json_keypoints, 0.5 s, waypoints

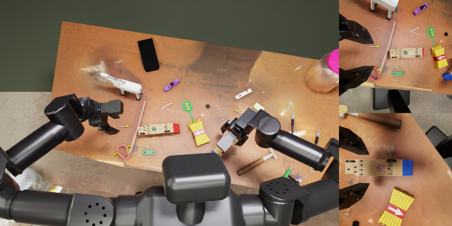R 322 -240 67, 1 0 -100, 71 71 1, 69. L 352 270 180, 2 -34 -94, -100 -3 -1, 54. Camera 13 58 1315, 32 -1 -95, -1 -100 1
{"right": {"points": [320.4, -239.6, 187.4, 290.2, -271.0, 67.1, 353.3, -208.1, 67.8]}, "left": {"points": [350.4, 310.3, 292.8, 315.5, 268.6, 179.6, 389.2, 270.8, 180.1]}}

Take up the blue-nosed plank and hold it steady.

{"right": {"points": [316.8, -238.4, 176.4, 285.0, -270.7, 56.2, 350.1, -206.2, 56.6]}, "left": {"points": [350.0, 310.2, 292.7, 314.6, 268.4, 179.6, 389.2, 270.6, 180.1]}}
